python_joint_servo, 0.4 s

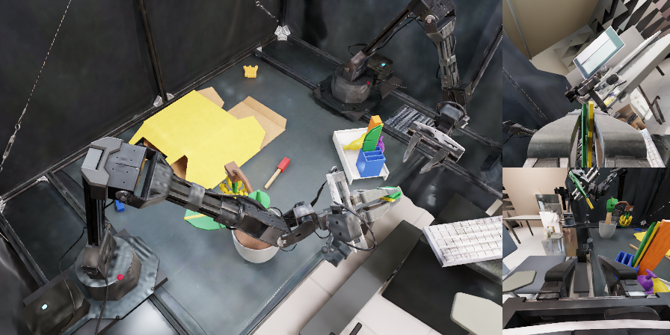R joints 92 27 32 92 -88 -31, -343 -256 120, 0 100 -6, 100 0 0, 42. L joints -47 16 19 -22 -49 60, -395 23 310, -51 -84 20, -72 29 -63, 8. Camera -510 512 918, 45 -44 -78, -71 -71 0
right.servo_j([1.597, 0.472, 0.566, 1.607, -1.532, -0.538])
right.gripper.move(0.042)
left.servo_j([-0.814, 0.287, 0.323, -0.388, -0.859, 1.039])
left.gripper.move(0.008)

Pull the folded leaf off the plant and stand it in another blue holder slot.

left.servo_j([-0.654, 0.348, 0.176, -0.132, -0.729, 0.704])
left.gripper.move(0.000)
